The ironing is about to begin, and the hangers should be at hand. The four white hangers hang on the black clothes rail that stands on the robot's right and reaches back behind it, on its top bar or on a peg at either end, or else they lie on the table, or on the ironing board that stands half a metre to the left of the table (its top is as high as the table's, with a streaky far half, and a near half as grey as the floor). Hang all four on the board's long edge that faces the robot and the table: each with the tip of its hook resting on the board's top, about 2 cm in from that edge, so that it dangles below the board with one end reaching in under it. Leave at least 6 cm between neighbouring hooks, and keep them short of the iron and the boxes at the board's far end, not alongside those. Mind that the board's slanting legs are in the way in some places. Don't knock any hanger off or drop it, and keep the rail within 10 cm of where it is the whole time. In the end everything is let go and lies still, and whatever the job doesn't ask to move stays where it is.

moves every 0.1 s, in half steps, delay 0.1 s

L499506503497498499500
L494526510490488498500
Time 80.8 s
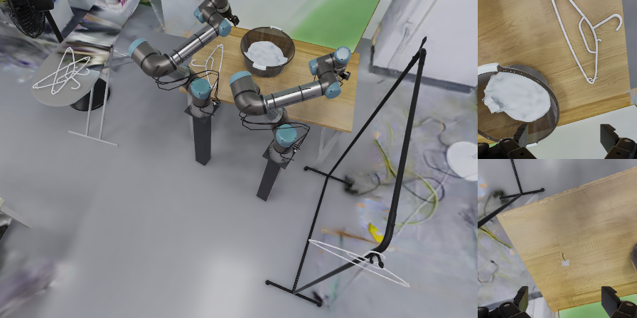C562 R663852577523589540415499552087 L515851669525589539417500555087

L483554521480476496500
L469590532467460496500
L452628543454442491500
L431660550441424488500
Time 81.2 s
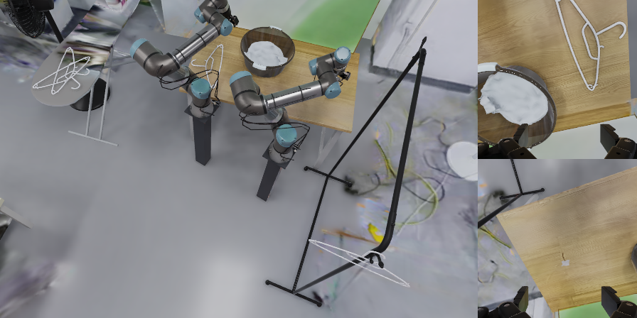C562 R663852577523589540415499552087 L513857671523591534412505547087

L407690552430408482500
L386710549420392476500
L364724540415380469500
L389674528433404476500
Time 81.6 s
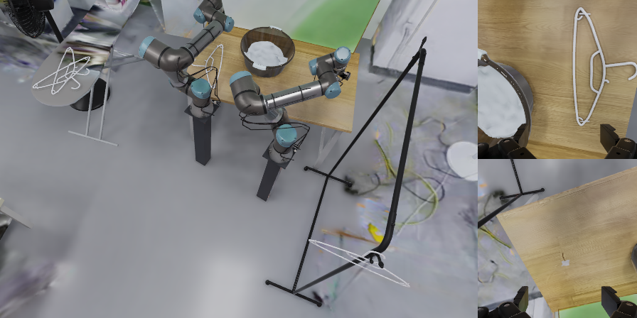C562 R663852577523589540415499552087 L502882678521597512402520503087

L379674515431398471500
L368674502429392467500
L355684488424378461500
L345686476419370454500
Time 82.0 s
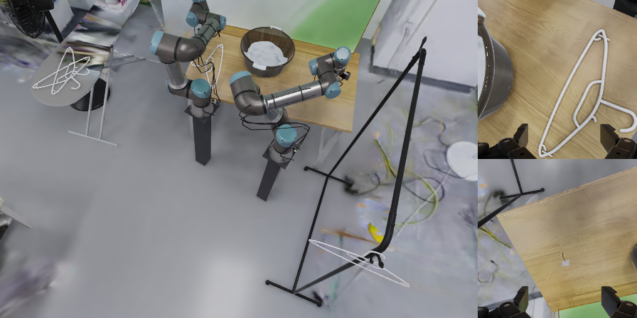C562 R663852577523589540415499552087 L489901679529596497412526461087

L348676463420368452500
L357658455425372449500
L371636452433382452500
L389614453442396457500
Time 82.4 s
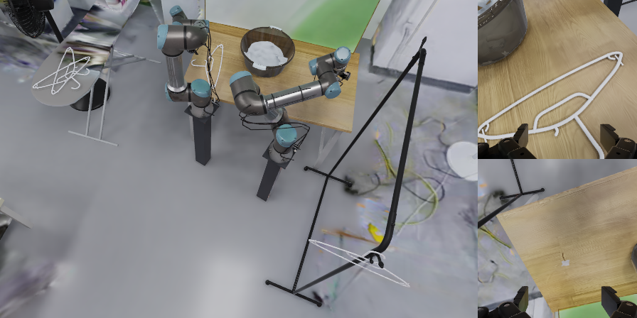C562 R663852577523589540415499552087 L470922676552585488451518415087

L412588459453414462500
L436562468467438471500
L461540478480460481500
L478522486489478490500
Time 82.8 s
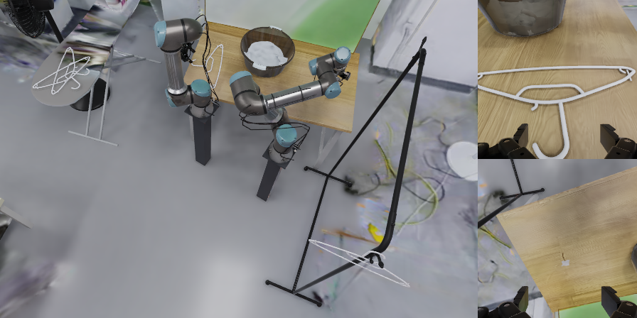C562 R663852577523589540415499552087 L459934671568573495488504401087

L489512494493488494500
L494506496496494497500
L497504499
hold
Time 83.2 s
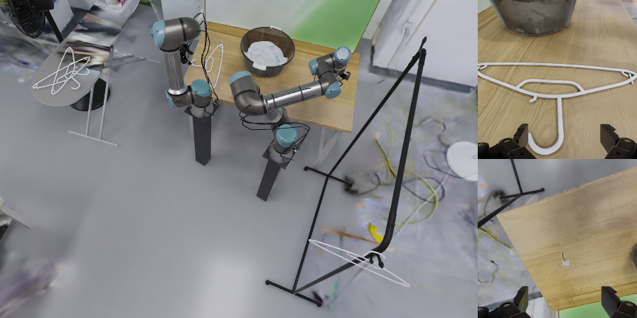C562 R663852577523589540415499552087 L457936670570571497495500400087

hold
hold
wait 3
L504506500500500500464
L509512500500500500464
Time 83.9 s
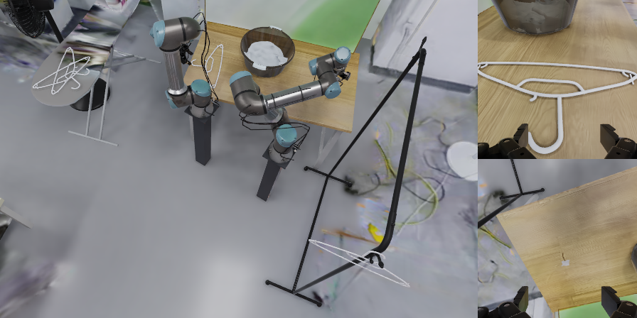C562 R663852577523589540415498552087 L457936670571571497496500400087

L512518501500500500464
L513520500
L513522500500502500476
L513520500500502500492
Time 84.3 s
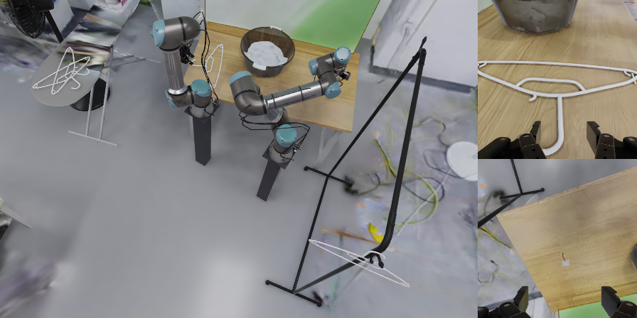C562 R663852577523589540415499552087 L458938670571571497496500400055

L511518499
L511516499
L509514500
L509514500
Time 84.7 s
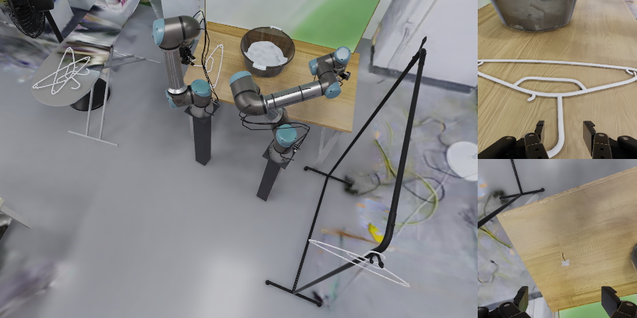C562 R663852577523589540415498552087 L459940670571571497495500400051

L509512500
L507512501
L507510501
L507510501
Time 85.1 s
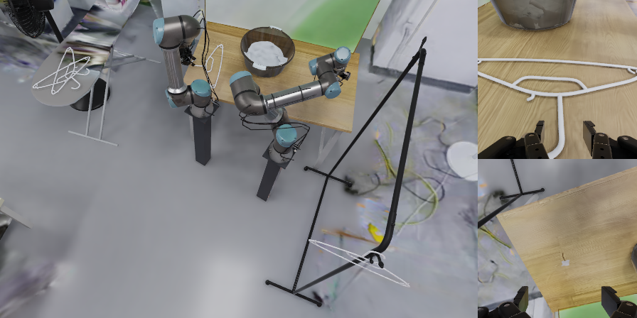C562 R663852577523589540415499552087 L460942670571571497495500400051

L506508499
L506508499
L504508500
L504508500
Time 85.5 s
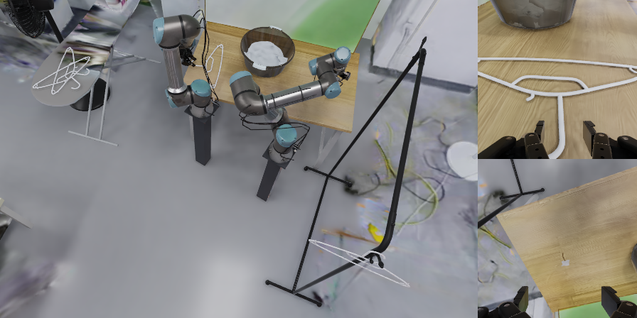C562 R663852577523589540415499552087 L461943670571571497495500400051

L504506500
L504506500
L504506500
L504506500
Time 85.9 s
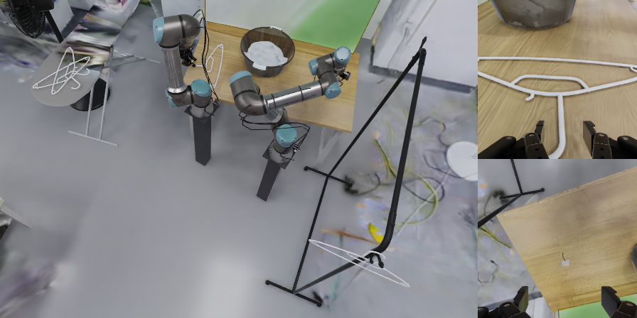C562 R663852577523589540415499552087 L462944670571571497495500400051

L504508500
L504508500
L504506500
L504504500
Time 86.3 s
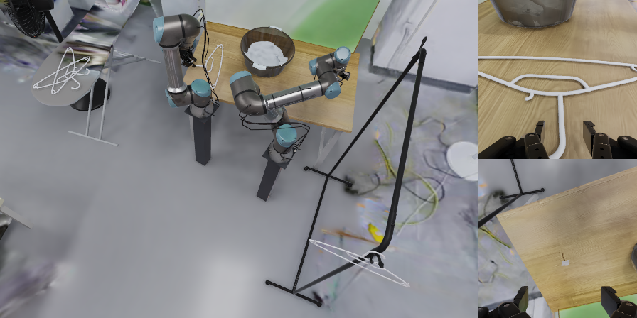C562 R663852577523589540415499552087 L462944670571571497495500400051

hold
hold
hold
hold
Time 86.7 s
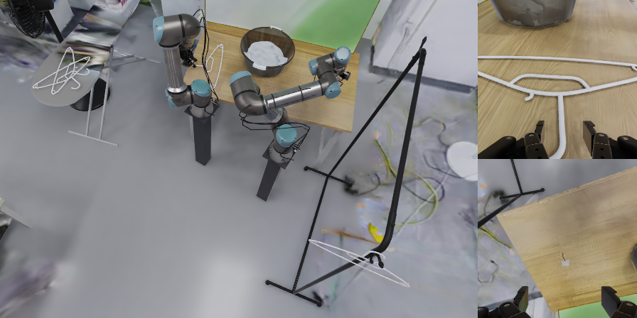C562 R663852577523589540415499552087 L462945670571571496495500400051

hold
L500502500
L500502500
L501504502
L503506501
L503506501
L503508501
L503506501
L503506501
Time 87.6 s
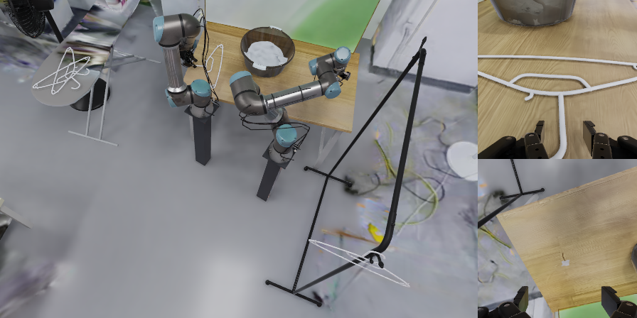C562 R663852577523589540415499552087 L463946670571571496495500400051

L503506501
L500506500
L500504500
hold
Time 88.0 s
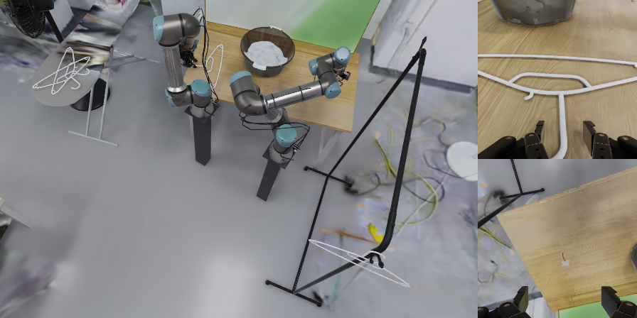C562 R663852577523589540415499552087 L463947670571571496495500400051

L500502500500500500460
L500500500500500500460
L500500500500500500460
hold
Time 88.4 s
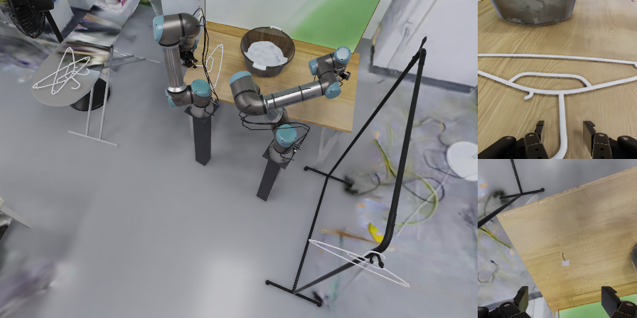C562 R663852577523589540415499552087 L463947670571571496495500400045

L500500500500500500460
L500500500500500500476
L500500500500500500488
L500500500500500500488
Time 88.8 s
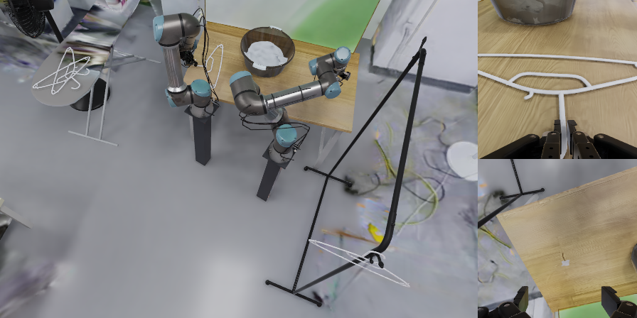C562 R663852577523589540415499552087 L463947670571571496495500400009

L500500500500500500493
L500500500500500500493
L500500500500500500493
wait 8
L500488500501500502493
L500476500501500506493
L500470500501500506493
L498462501502500508493
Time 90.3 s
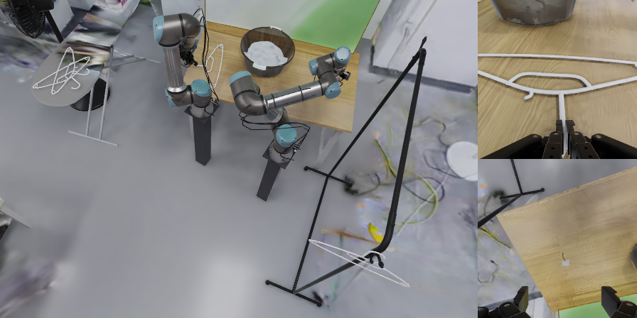C562 R663852577523589540415499552087 L463945670570571497495500400007

L498458501502500508493
L498460501502500508493
L498470501501500506493
L498480501
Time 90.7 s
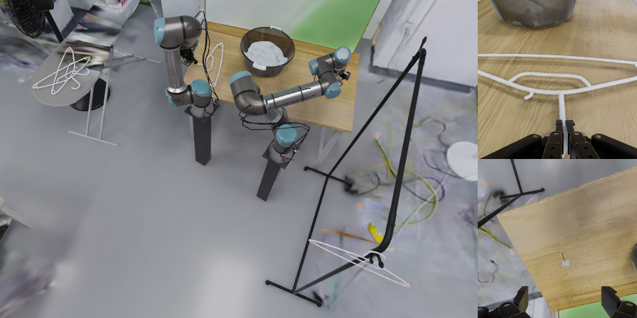C562 R663852577523589540415499552087 L463941670568573497495500400007

L498488501
L498494501
L500496500
hold
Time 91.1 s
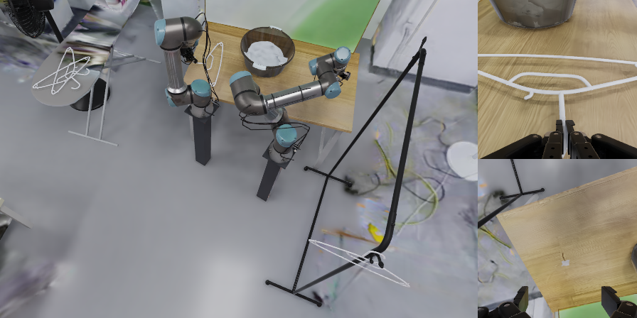C562 R663852577523589540415499552087 L463939670567574497495500400007

hold
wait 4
L487496510499496503493
L456484534494482507493
L408464568489464514493
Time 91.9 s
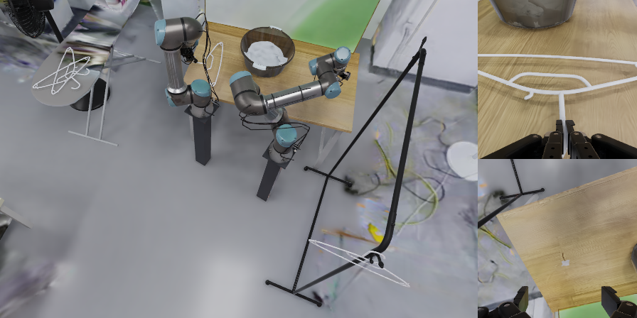C562 R663852577523589540415499552087 L463939670567575497496500400007

L353438596482442522493
L304414614477424526493
L333428592482436522493
L312414589482428522493
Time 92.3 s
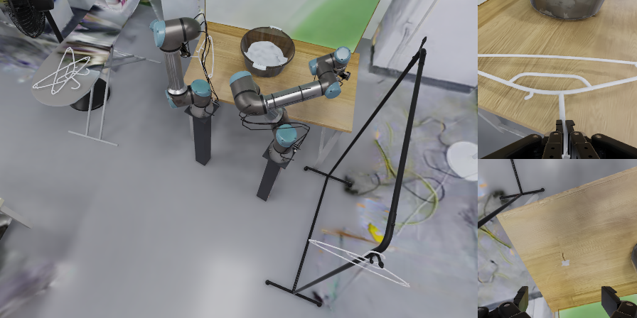C562 R663852577523589540415499552087 L448933680560580505516494401007

L306406576482426522493
L307404564483426519493
L335416549485438516493
L384440530490456511493
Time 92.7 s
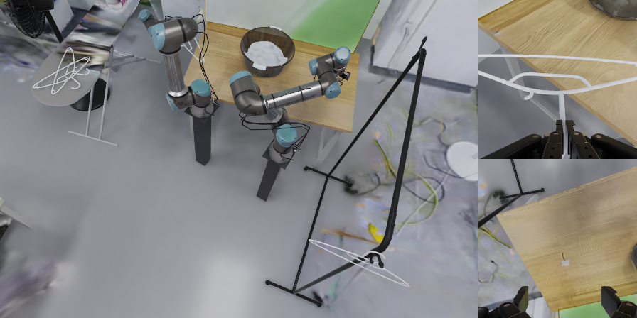C562 R663852577523589540415499552087 L423921691548586517549490413007

L428464516494474507493
L461480507497486504493
L481492502498492501493
L489496501
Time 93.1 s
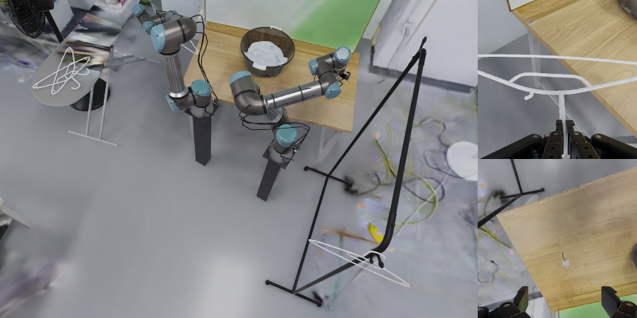C562 R663852577523589540415499552087 L415916693544588520558489419007

L496498500
hold
hold
hold
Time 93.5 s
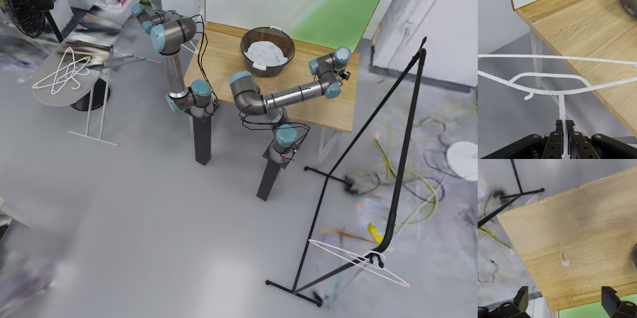C562 R663852577523589540415499552087 L414916693544588520559489420007

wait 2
L495506503498500501493
L478518506489494505493
L450536510476488509493
L416556515461478516493
L384576517445468524493
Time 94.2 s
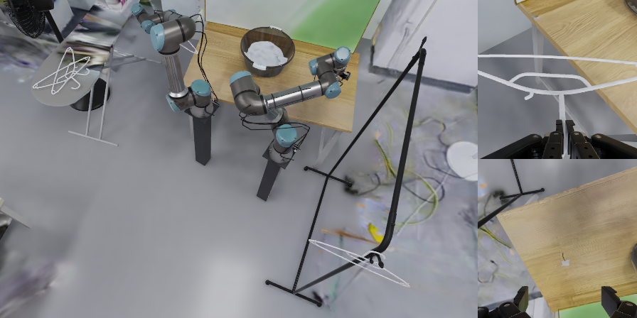C562 R663852577523589540415499552087 L411918694542589517561486422007

L351592517432458534493
L325606514423452543493
L302612511416448553493
L287614507414446562493
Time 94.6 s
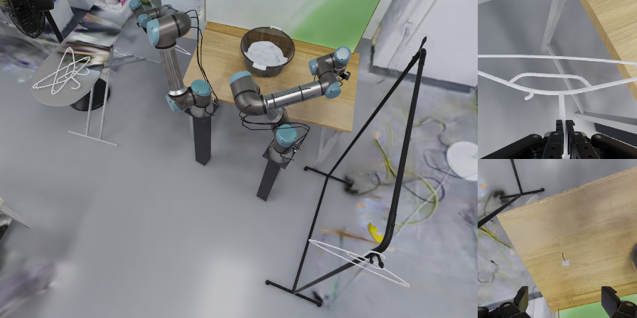C562 R663852577523589540415499552087 L394929696529596498575476438007

L278612503416448570493
L275606500419450578493
L279596500426456581493
L289584502433464582493
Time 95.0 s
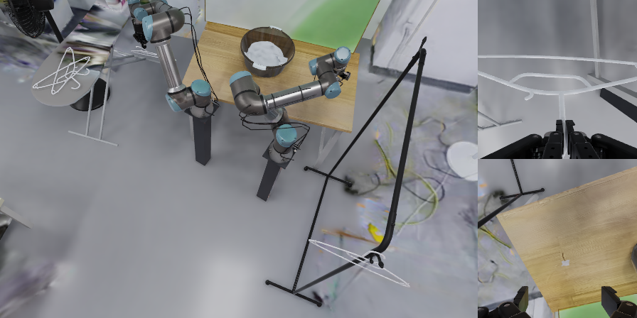C562 R663852577523589540415499552087 L365944696503593463593484468007

L304574506441470581493
L325562509450478577493
L350550511459484568493
L380540512469490557493
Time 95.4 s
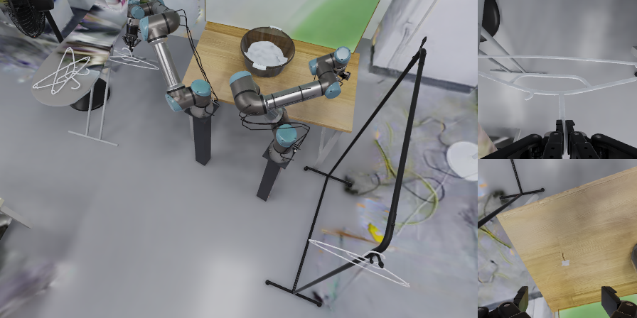C562 R663852577523589540415499552087 L344952697483580443598507480007

L414528510478494543493
L444518509487498528493
L469510506492500517493
L484506503497500508493
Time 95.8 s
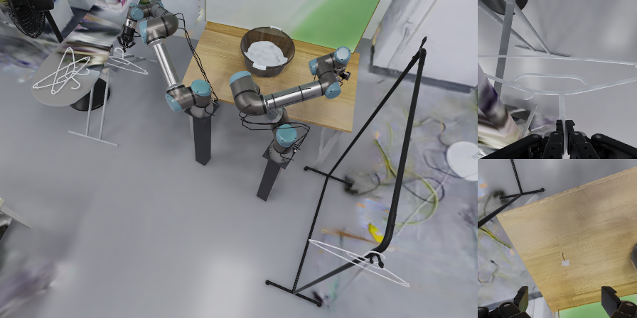C562 R663852577523589540415499552087 L332956698470569434595524482006

L493502503
hold
hold
hold
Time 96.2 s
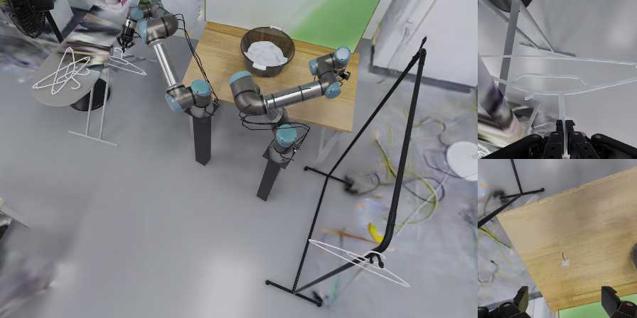C562 R663852577523589540415499552087 L331956698468568434595526481006

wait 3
L483500506
L442500518
L404500525
L395498525
L415498518
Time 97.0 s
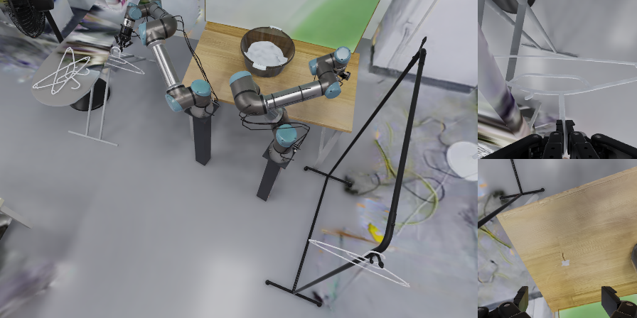C562 R663852577523589540415499552087 L323956701468568434595526481006

L444500509
L470500503
L485500501
L493500499
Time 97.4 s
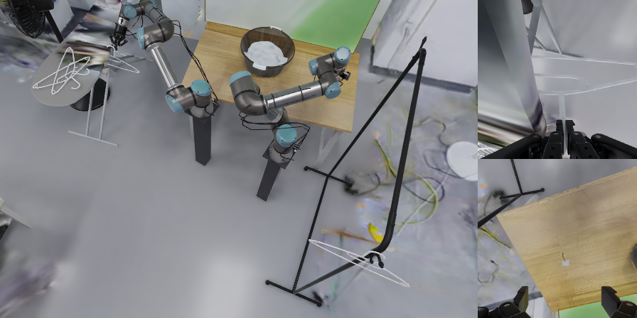C562 R663852577523589540415499552087 L317956702468568434595526481006

L496500500
hold
hold
hold
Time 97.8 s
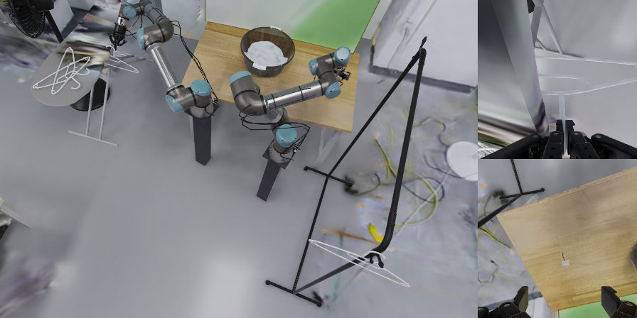C562 R663852577523589540415499552087 L316956702468568434595526481006

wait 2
L502506499
L500512500
L500512500
L500510500
L500506500500502500515
L500504500500502500515
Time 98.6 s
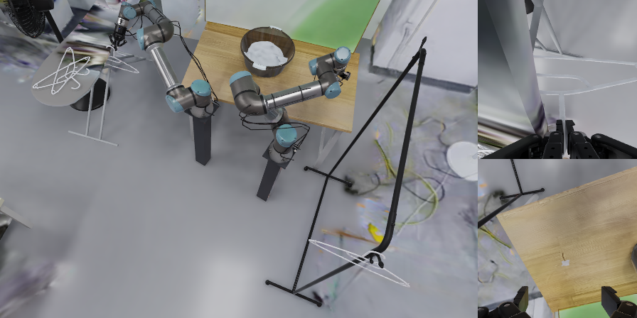C562 R663852577523589540415499552087 L316957702468568434595526481006

L500502500500502500515
L500500500500500500515
L504488509500500500509
L509478518
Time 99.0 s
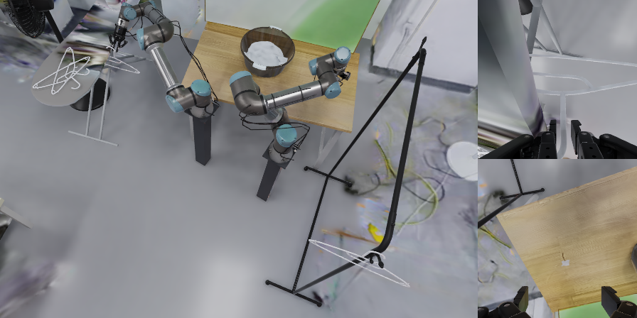C562 R663852577523589540415499552087 L316958702468568434595526481021

L511474524
L515470526500500500528
L516470525500500500528
L514478520500500500528
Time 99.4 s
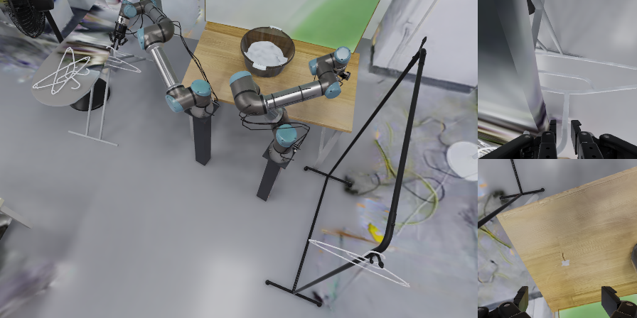C562 R663852577523589540415499552087 L317954704468568434595526480021

L516476519500500500528
L516474519500498500517
L514480516
L510484511
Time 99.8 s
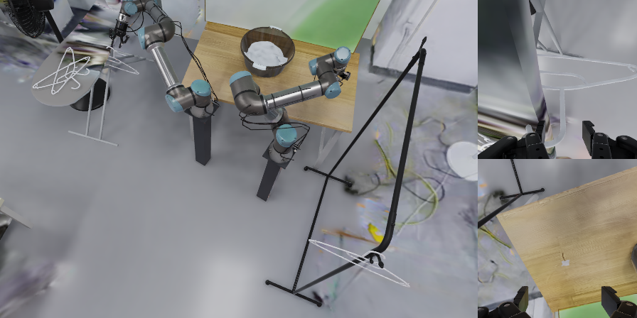C562 R663852577523589540415499552087 L319951706467568434594526480049

L508494507
L504498505
hold
hold
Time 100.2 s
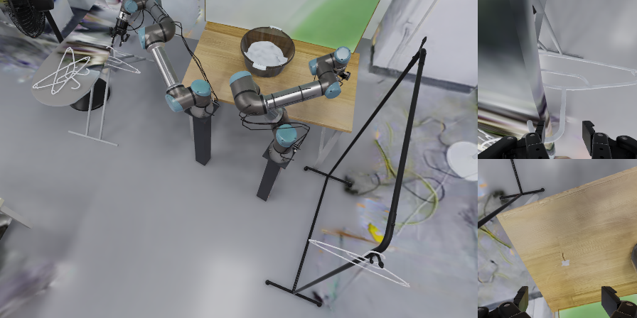C562 R663852577523589540415499552087 L320949708468568434595526481049

L499504498
L499504498
hold
hold
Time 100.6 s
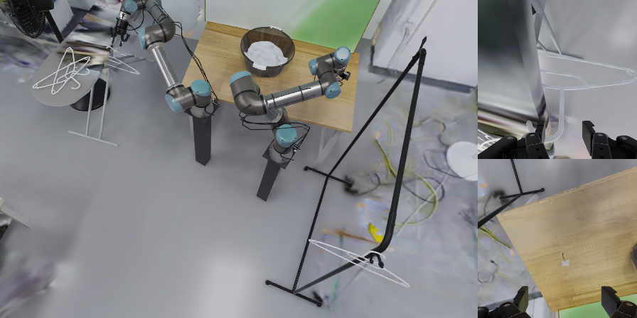C562 R663852577523589540415499552087 L320949708468568434595526481049

hold
hold
hold
hold
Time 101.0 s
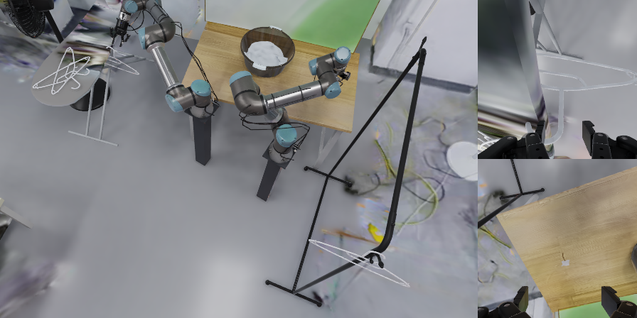C562 R663852577523589540415499552087 L320950708468568433595526481049

L500496500
L500496500
L500496500
L500496500
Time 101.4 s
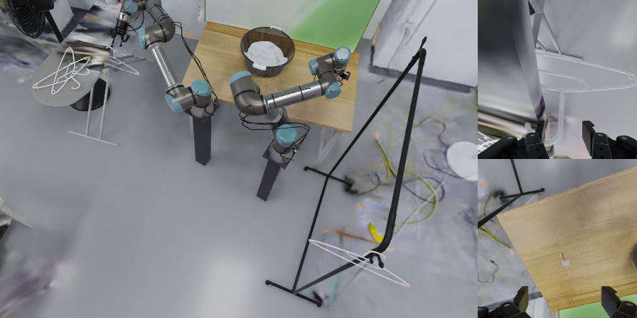C562 R663852577523589540415499552087 L320950707468567433595526481049

hold
hold
hold
hold
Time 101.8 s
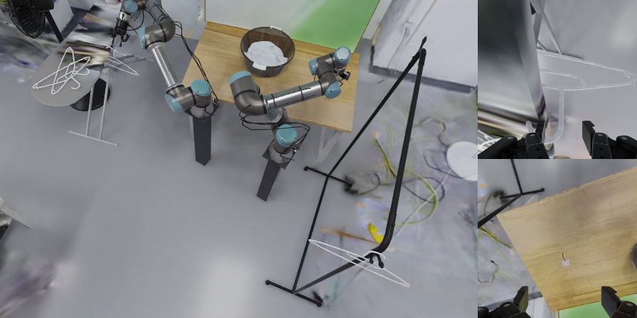C562 R663852577523589540415499552087 L320950707468568434595526481049

hold
hold
hold
hold
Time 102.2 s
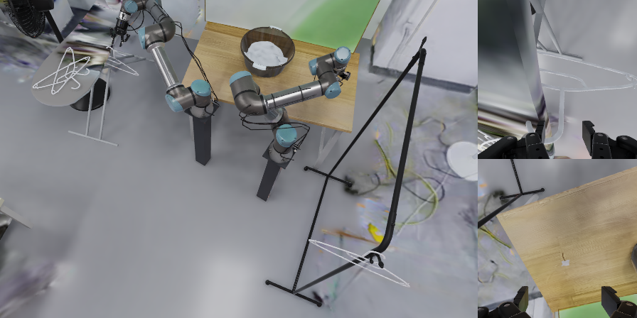C562 R663852577523589540415499552087 L320950707468568434595526481049

hold
L495496498503500501500
L479482488507498506500
L458460471516494510500
L434432449526490519500
L417408426534486526500
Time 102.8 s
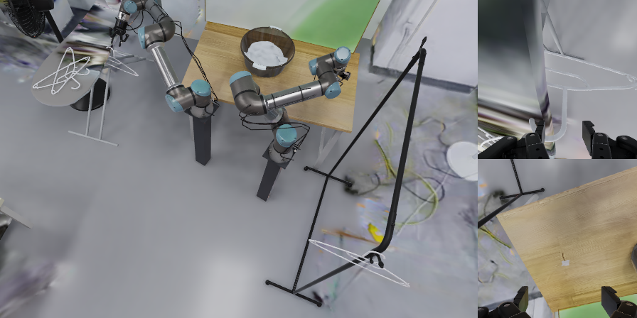C562 R663852577523589540415499552087 L318948706467569435594529483049

L405386401541484531500
L401372379547480538500
L406364361547480540500
L417364351546480540500
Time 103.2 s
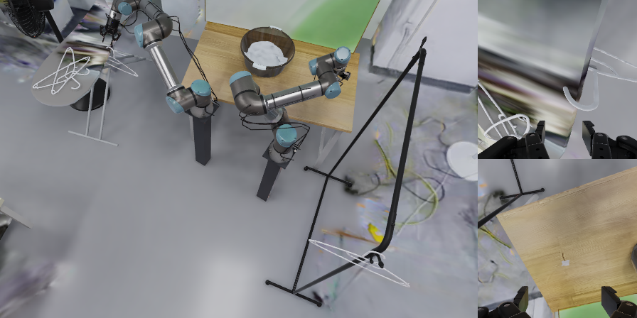C562 R663852577523589540415499552087 L307936696463574445591542495049

L433372353542480538500
L449390367536482534500
L466416395527486525500
L479444428517492518500
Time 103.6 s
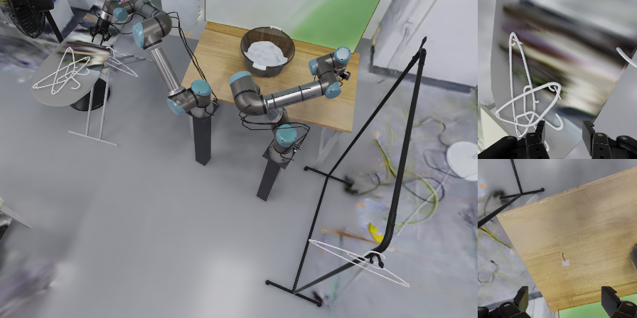C562 R663852577523589540415499552087 L298919677454577456582556512049

L489468457510496511500
L493482477505498506500
L497492488
L497496495
